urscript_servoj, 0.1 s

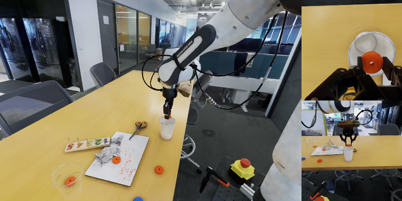R joints -17 3 2 -134 -2 138 -36, 497 -133 139, 0 -2 -100, -38 92 -2, 37. Camera 115 451 547, 59 -68 -42, -74 -67 3
servoj([-0.2888, 0.0589, 0.0332, -2.3326, -0.0290, 2.4087, -0.6299])
rq_move(147)

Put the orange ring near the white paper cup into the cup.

servoj([-0.2951, 0.0441, 0.0341, -2.3474, -0.0046, 2.4039, -0.6628])
rq_move(255)
